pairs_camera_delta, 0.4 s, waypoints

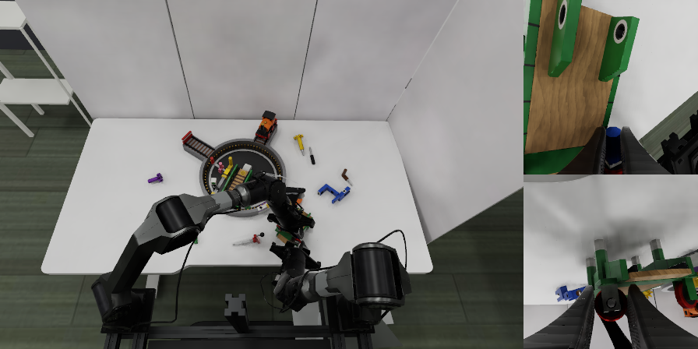R 104 206 898, 18 -31 94, -92 -39 4, 23. L 111 177 910, 42 66 63, 82 3 -57, 10. Camera 939, 3 -51 -86

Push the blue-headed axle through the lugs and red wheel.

R: grip=+13 | L: position x=+0 y=+2 z=-1 rotation rx=-0.5 ry=-0.4 rz=+0.4 grip=+13
